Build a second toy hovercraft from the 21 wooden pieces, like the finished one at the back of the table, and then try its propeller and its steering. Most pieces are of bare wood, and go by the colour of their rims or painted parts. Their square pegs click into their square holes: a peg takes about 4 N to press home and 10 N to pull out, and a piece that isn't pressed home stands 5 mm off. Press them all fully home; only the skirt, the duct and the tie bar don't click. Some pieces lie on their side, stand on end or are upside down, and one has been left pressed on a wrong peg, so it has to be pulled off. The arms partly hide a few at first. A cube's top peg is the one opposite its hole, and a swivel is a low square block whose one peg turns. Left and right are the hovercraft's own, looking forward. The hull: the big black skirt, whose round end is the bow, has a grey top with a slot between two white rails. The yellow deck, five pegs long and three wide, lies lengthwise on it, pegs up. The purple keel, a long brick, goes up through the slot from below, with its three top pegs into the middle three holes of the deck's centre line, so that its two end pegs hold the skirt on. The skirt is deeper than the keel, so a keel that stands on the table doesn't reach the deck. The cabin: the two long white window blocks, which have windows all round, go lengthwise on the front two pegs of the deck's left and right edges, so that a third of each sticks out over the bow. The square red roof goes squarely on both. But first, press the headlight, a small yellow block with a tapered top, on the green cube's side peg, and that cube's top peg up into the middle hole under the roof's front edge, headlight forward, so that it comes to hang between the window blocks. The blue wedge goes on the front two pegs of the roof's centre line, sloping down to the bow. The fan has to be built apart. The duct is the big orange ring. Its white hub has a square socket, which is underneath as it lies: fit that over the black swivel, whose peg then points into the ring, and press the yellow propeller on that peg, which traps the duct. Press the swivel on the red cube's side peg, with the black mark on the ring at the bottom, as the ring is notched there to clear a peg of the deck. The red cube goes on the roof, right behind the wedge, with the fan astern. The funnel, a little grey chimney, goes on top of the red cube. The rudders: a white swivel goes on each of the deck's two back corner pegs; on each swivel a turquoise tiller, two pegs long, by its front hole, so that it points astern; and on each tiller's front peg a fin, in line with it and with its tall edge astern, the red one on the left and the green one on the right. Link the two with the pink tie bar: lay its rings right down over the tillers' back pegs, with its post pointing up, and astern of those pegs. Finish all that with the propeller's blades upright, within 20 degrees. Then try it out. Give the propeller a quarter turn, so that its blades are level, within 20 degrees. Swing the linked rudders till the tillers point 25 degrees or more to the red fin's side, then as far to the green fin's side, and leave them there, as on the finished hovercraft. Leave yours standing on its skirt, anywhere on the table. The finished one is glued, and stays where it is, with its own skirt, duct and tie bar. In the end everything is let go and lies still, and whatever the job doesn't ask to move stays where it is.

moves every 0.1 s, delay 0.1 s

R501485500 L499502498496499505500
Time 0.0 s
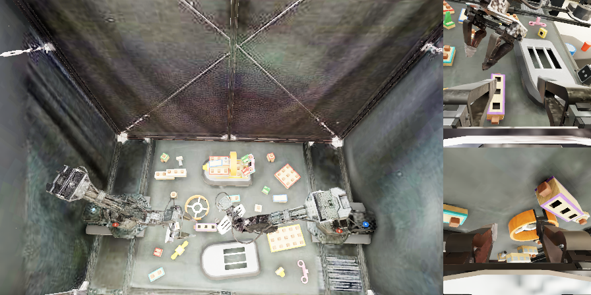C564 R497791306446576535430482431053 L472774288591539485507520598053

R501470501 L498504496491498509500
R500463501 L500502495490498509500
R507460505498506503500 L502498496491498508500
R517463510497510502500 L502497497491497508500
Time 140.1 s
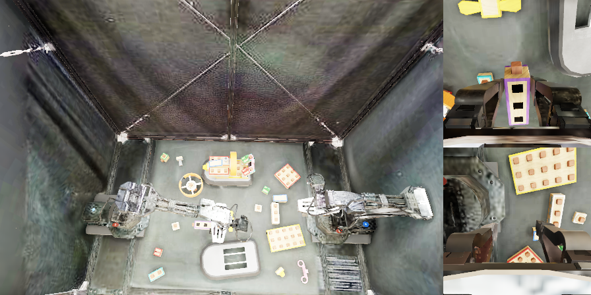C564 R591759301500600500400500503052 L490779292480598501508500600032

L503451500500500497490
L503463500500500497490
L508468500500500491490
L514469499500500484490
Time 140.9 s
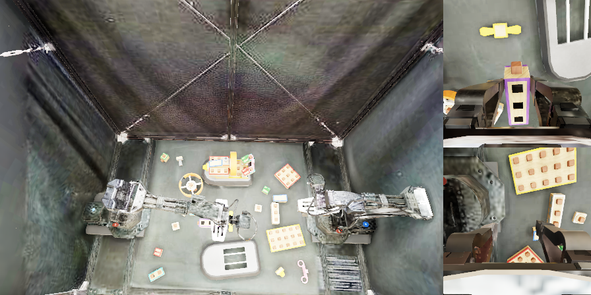C564 R591759301500600500400500503052 L498767292507600501509498600032

L522510495499503476490
L521508494498503476490
L518504492498504475490
L517502491498505475490
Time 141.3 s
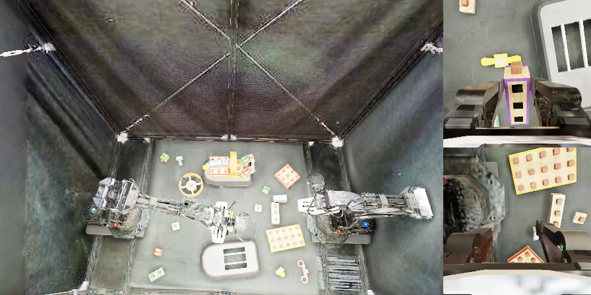C564 R591759301500600500400500503052 L505772290534594500511496599032

L514498490497505476490
L511497489496506476490
L507494488496506476490
L504491487496507476490
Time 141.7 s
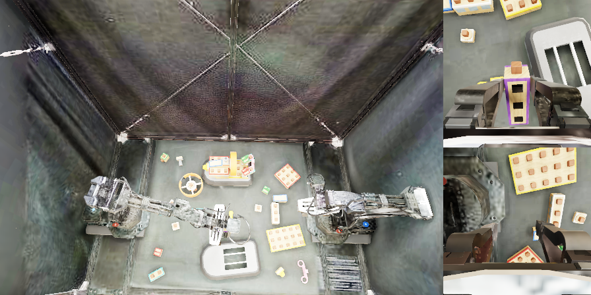C564 R591759301500600500400500503052 L509773287558581495515496599032

L500490485495508477490
L497488485494508478490
L492486484494508478490
L489485483494508478490
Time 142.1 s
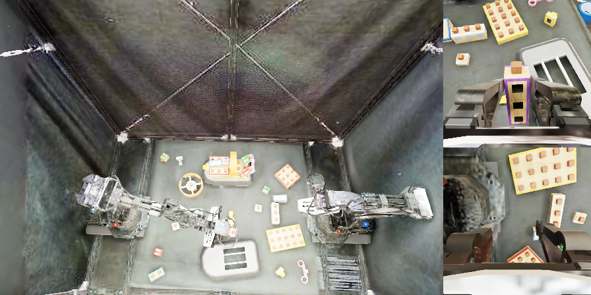C564 R591759301500600500400500503052 L508770283576563485522497597032

L485483482493509478490
L481483482493510479490
L475481482492510479490
L472480482491510479490
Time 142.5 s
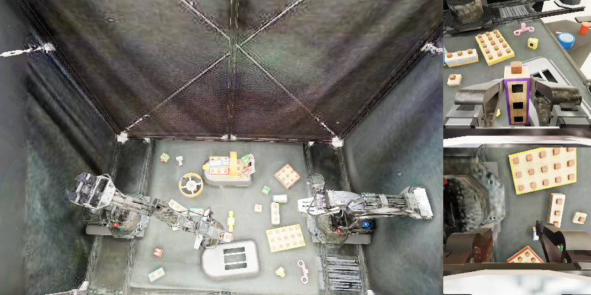C564 R591759301500600500400500503052 L502765277587541473531498595031

L467480482491510480490
L465480484491510481490
L475487489494507488490
L477497492495506490490
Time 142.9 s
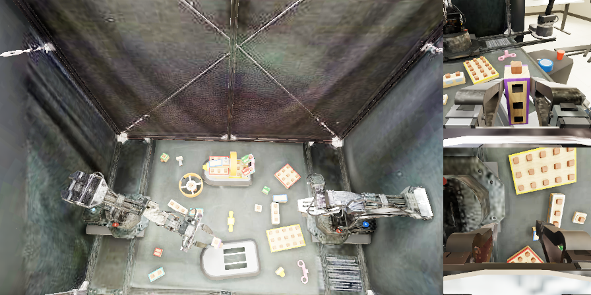C564 R591759301500600500400500503052 L492758272590518461540499592031

L475506493494506490490
R486500493497494505500 L482507494496505493490
R472500487495488509500 L491507496499502497490
R462499482494483513500 L497507499
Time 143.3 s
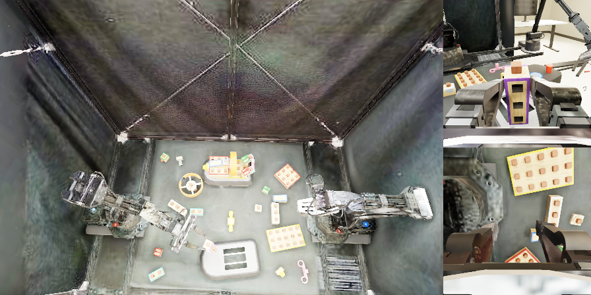C564 R588760299496600497400496498052 L486757270589508456544500590031

R458498480494483514500 L498507500
R471497486496488510500 L499507500
R471496485496489511500 L499507499
R466495482496487513500 L499505499
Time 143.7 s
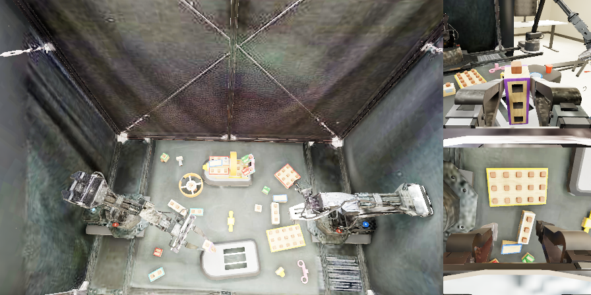C564 R577760293485598489403483482052 L486758270589508456544500590031

R471495485496489511500 L499503499
R470495484496489511500
R466493482496488513500
R471493484497490512500
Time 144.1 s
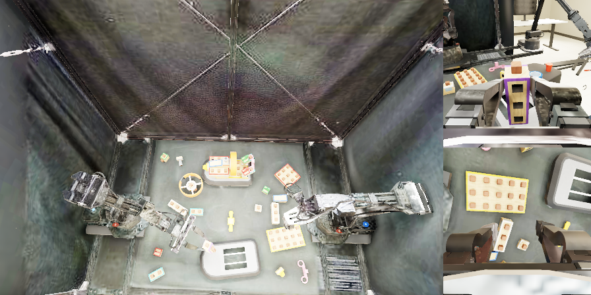C564 R567760288475595482409470470052 L486759270589508456544500590031

R470492482497490513500
R465491480497489515500
R469491482497491513500
R469489481498491514500
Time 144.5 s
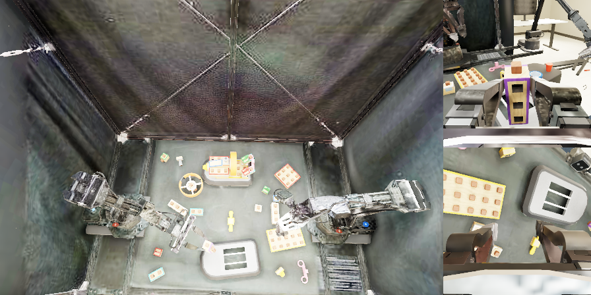C564 R557759281465590475418457461052 L486759270589508456544499590031

R466488479498490516500
R469489481498491514500
R468488481498492515500
R465487480499491517500
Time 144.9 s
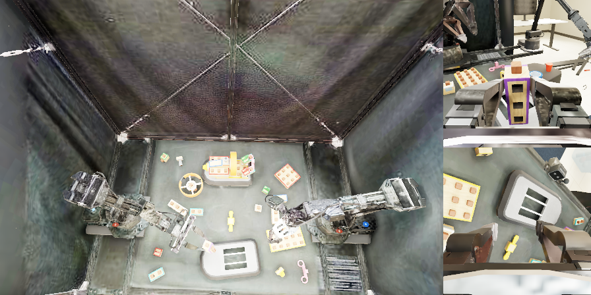C564 R548757275456584469429446455052 L486759270589508456544499590031

R469487482499492516500
R467487481499493516500
R464485481500494518500
R469485482500494516500
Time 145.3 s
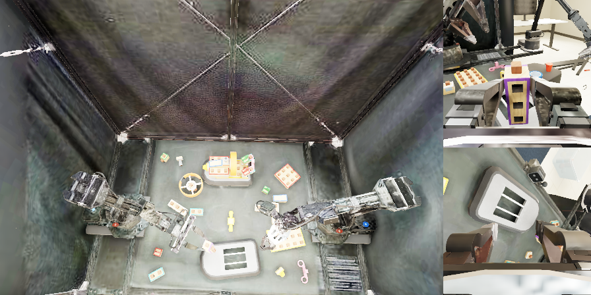C564 R537755269445575463444434450052 L486759270589508456544499590031

R467484482501495517500
R464483482502495519500
R468484484502496517500
R467484485502498518500
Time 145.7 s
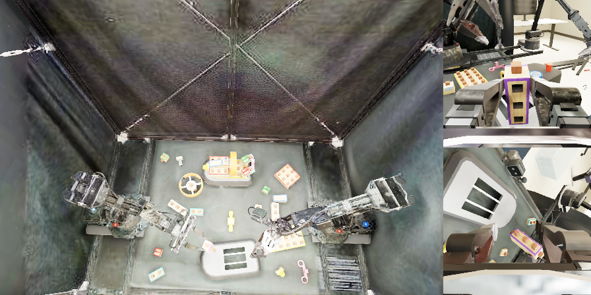C564 R527753263435565461460427445052 L486759270589508456544499590031

R463483485504499520500
R471485487503499517500
R470485488505500518500
R465484489507502520500
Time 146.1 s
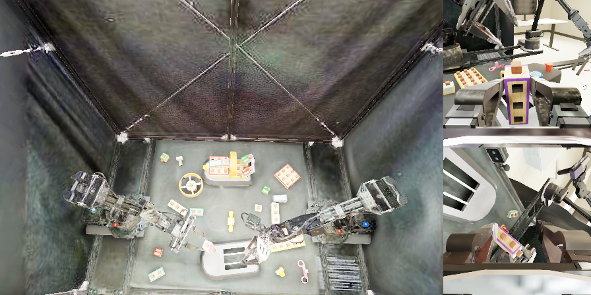C564 R517751258425554462474423442052 L486759270589508456544499590031

R462485489510504522500
R464487491512505522500
R468488494514507520500
R471492498514509517500
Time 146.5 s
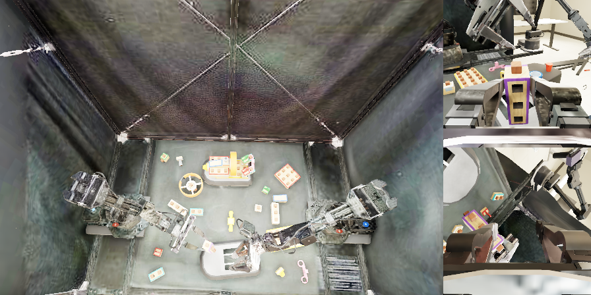C564 R505751255412540472489428432052 L486759270589508456544499590031

R476495501514511515500
R479495503516511514500
R484496504517511512500
R487498505517512511500
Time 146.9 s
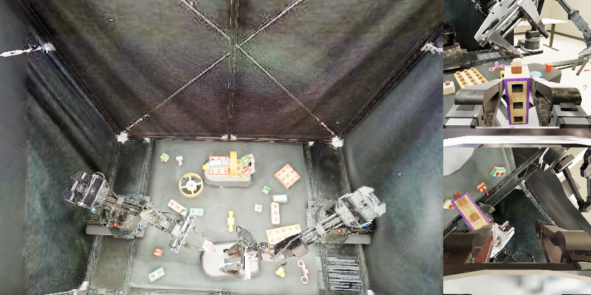C564 R497753255405530490489441420052 L486759270589508456544499590031

R491498507518512509500
R495499507518512508500
R499499507518512506500
R501500507519513505500
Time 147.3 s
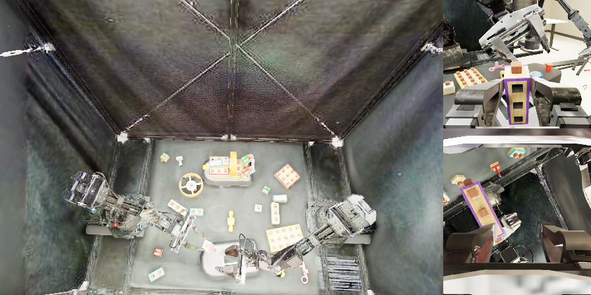C564 R495758258403523510481459411052 L486759270589508456544499590031

R504499507518513504500
R506500507518512503500
R509502507518512502500
R510504507518513501500
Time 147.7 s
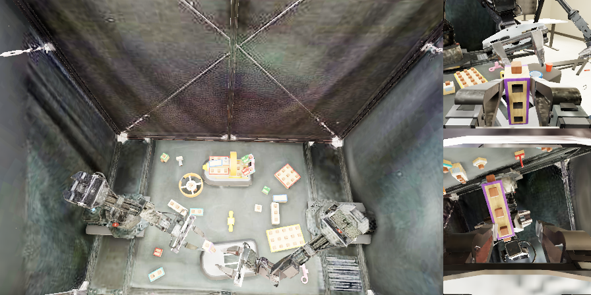C564 R497762261406517529468481407052 L486759270589508456544499590031

R511510505516511501500
R510513504513509501500
R508513502510507501500
R505505501506505501500
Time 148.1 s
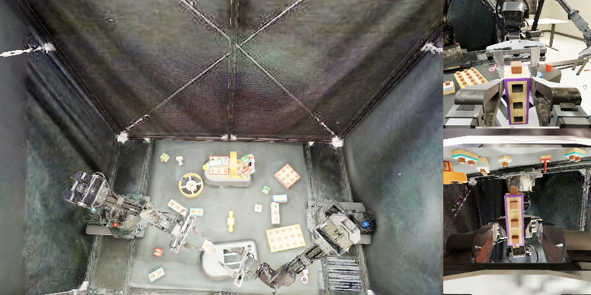C564 R500770263410512542457498410052 L486759270589508456544499590031

R499500501503502502500
R494499502
R492498503
R492496505499501503500
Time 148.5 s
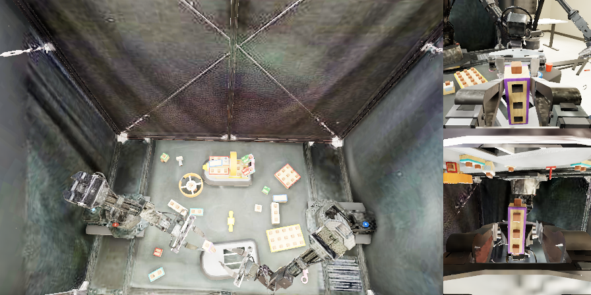C564 R500774263411511543457502410052 L486759270589508456544499590031

R492495506499501503500
R492495506499501503500
R492494505499501503500
R493494505498501503500
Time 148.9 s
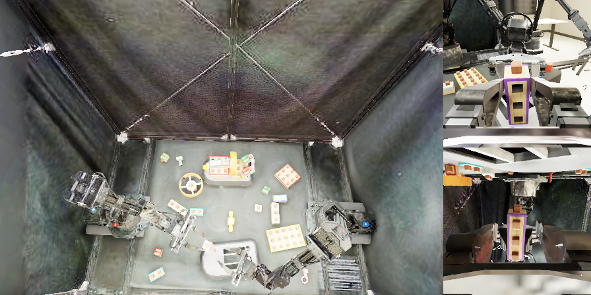C564 R498776264411511544456502410052 L486759270589508456544499590031

R495491504498500503500
R496490503
R497489503
R498489503
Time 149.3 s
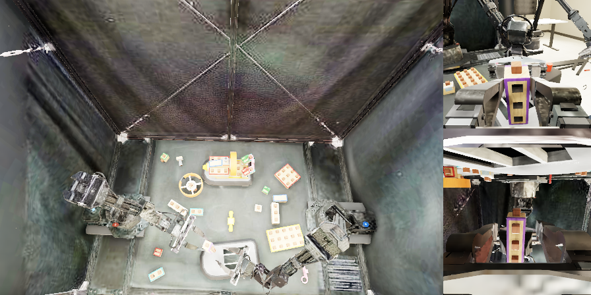C564 R497777264410511543457501410052 L486759270589508456544499590031

R498489504
R498489503
R499490503
R499490501
R499492501
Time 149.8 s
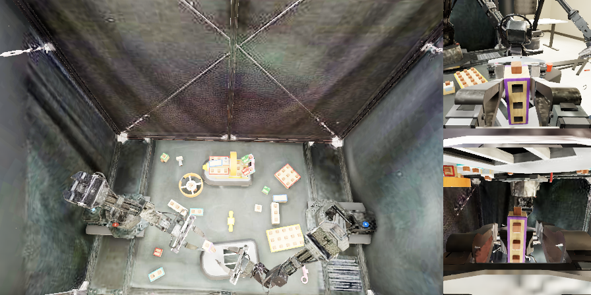C564 R497776265410510543456500410052 L486759270589508456544499590031

R500495500
R500497500
hold
hold
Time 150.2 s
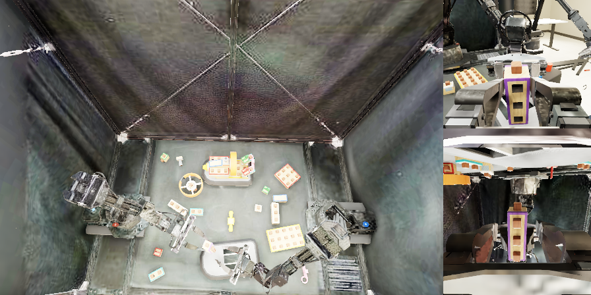C564 R497774265410509544456499410052 L486759270589508456544499590031

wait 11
R498501502
R495501504
R494501503
R493502504501499499500
R492503503
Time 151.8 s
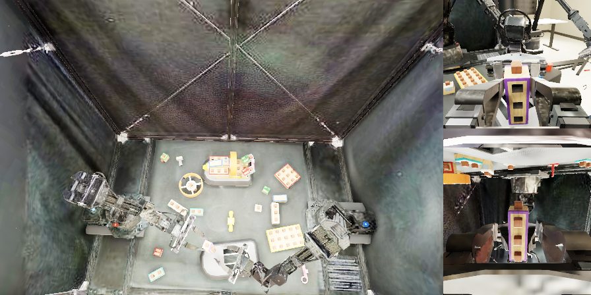C564 R495774266411509544456499410052 L486759270589508456544499590031

R493504503
R493505504501498499500
R493507504
R493507504
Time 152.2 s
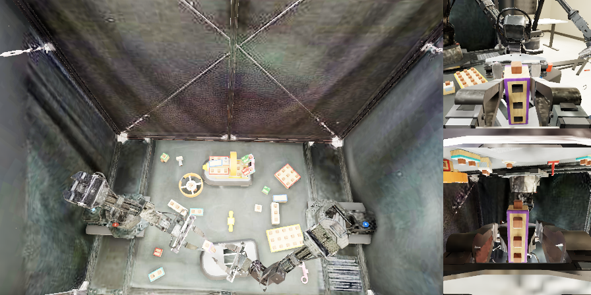C564 R493773267410509542457499410052 L486759270589508456544499590031

R496506502
R498507500
R496508501
R494509502
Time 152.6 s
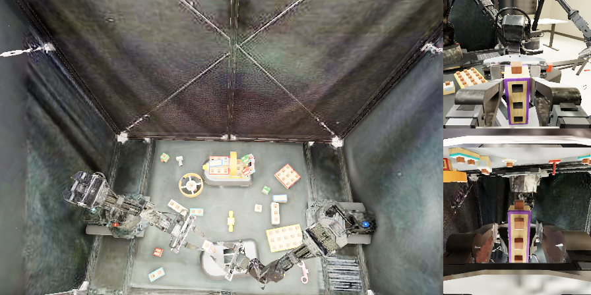C564 R492773268410508542458499409052 L486759270589508456544499590031

R495509502
R494508503
R493508503
R494507503
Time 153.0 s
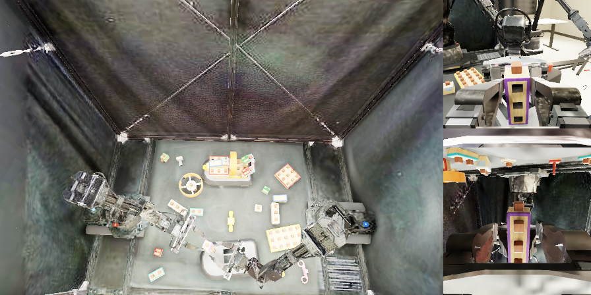C564 R490773269410508542458499409052 L486759270589508456544499590031

R494508503
R493509503
R494508501
R494508503
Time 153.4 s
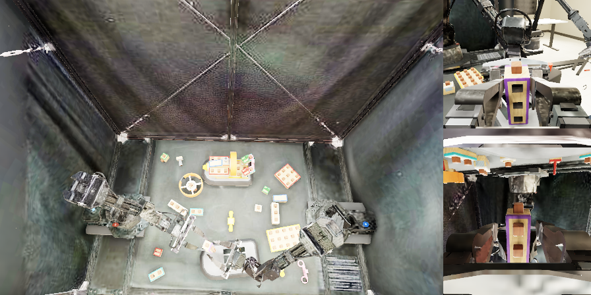C564 R488773270410508542457498410052 L486759270589508456544499590031

R493507502
R494508502
R496508502
R499508500
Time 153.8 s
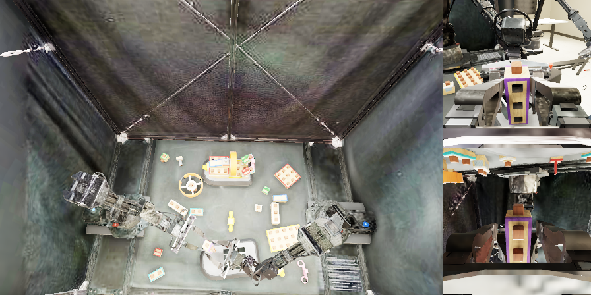C564 R486773271410508542457498410052 L486759270589508456544499590031

R500508499
R499508499
R499506500
R500503501
